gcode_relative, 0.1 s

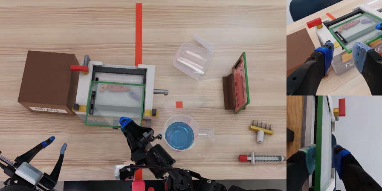R 216 35 127, 76 65 -9, 14 -2 99, 16. L 152 164 211, 85 -50 -15, -52 -83 -18, 23. Camera 44 -13 896, 29 0 -96, -1 -100 0

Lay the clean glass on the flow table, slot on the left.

T1 G91 G1 X-0.1 Y-0.2 Z-3.6 A-0.3 B0.1 C0.0 S23.7
T2 G91 G1 X0.0 Y0.0 Z0.0 A0.0 B0.0 C0.0 S23.5
